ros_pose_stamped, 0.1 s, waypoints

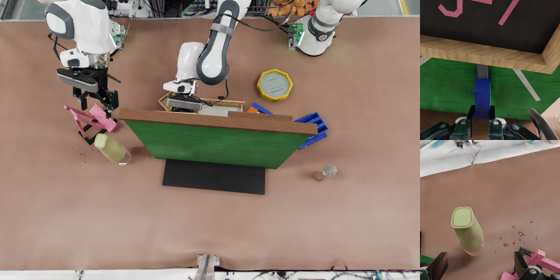R 495 -372 271, 55 -23 -81, -33 -94 5, 85. L 539 -104 136, 81 -17 -56, -8 -98 18, 18. Camera 870 30 1042, -34 -1 -94, 0 100 -2
right_pose: {position: {x: 0.4953, y: -0.3724, z: 0.2713}, orientation: {x: 0.938, y: -0.149, z: 0.303, w: 0.076}}
right_gripper: {position: 0.0850}
left_pose: {position: {x: 0.5391, y: -0.1039, z: 0.1362}, orientation: {x: 0.882, y: 0.006, z: 0.460, w: 0.100}}
left_gripper: {position: 0.0175}

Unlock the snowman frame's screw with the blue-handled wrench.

right_pose: {position: {x: 0.4953, y: -0.3717, z: 0.2707}, orientation: {x: 0.938, y: -0.151, z: 0.301, w: 0.077}}
left_pose: {position: {x: 0.5407, y: -0.1133, z: 0.1432}, orientation: {x: 0.867, y: 0.031, z: 0.473, w: 0.151}}
left_gripper: {position: 0.0002}
